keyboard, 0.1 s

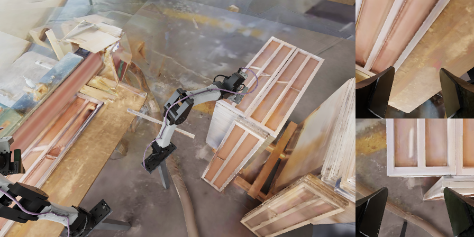R 315 905 690, 49 64 60, 77 0 -63, 87. L -716 850 227, -12 95 28, 98 7 17, 70. Camera 1060, 0 86 50, 100 0 0

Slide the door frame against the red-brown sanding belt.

-
